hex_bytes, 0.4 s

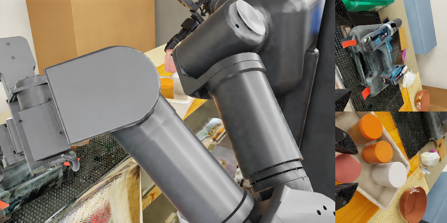R 13 374 1272, -65 68 -33, -44 2 90, 52. L -258 317 475, -50 59 63, 80 2 61, 105. Camera 804, 0 45 89, 100 0 0

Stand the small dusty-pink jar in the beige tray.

9DB6CE9F3A2377D5BEE50800800800800800800000
